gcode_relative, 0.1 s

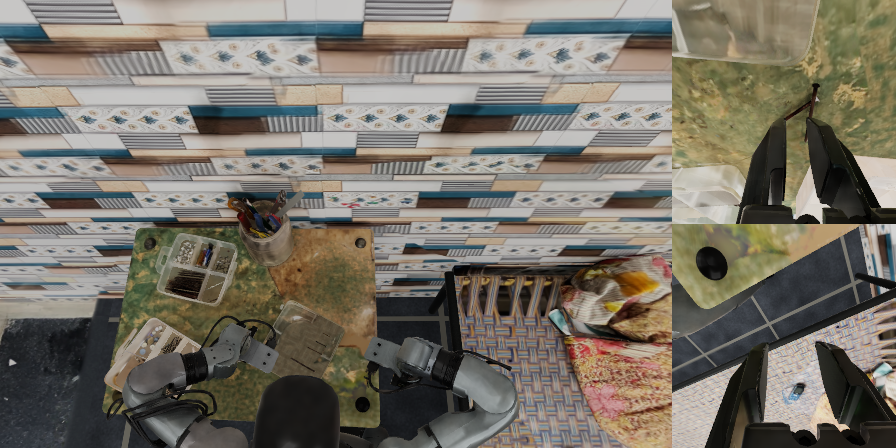R 182 -177 96, -2 0 -100, 90 -44 -2, 35. L 227 196 39, 4 14 -99, -93 36 1, 15. Camera 29 -46 1142, 44 3 -90, 4 -100 -1

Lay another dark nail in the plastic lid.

T1 G91 G1 X0.0 Y0.0 Z0.0 A0.0 B0.0 C0.0 S34.9
T2 G91 G1 X-0.7 Y2.6 Z-0.7 A-0.7 B0.3 C0.0 S15.0
